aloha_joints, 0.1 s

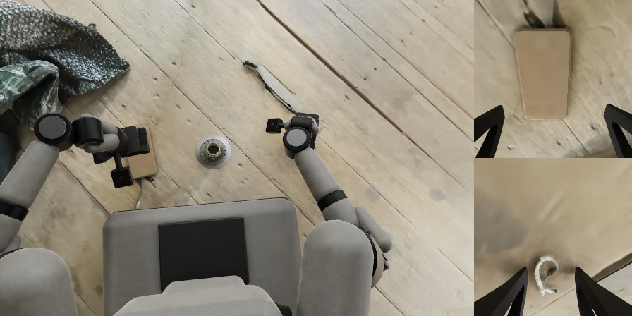R joints 5 35 -20 -99 -74 39 -82, 374 -324 13, -9 -28 -96, 95 -30 0, 43. L joints -6 50 -23 -111 -60 -55 -75, 353 190 107, -2 -1 -100, -15 99 -1, 89. Camera 147 -33 971, 19 -8 -98, -8 -99 6
[-0.109, 0.868, -0.405, -1.935, -1.049, -0.965, -1.312, 0.99, 0.085, 0.618, -0.347, -1.722, -1.284, 0.682, -1.435, 0.47]

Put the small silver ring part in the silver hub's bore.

[-0.128, 0.957, -0.391, -2.009, -0.955, -0.938, -1.340, 1.00, 0.075, 0.627, -0.360, -1.718, -1.267, 0.692, -1.426, 0.46]
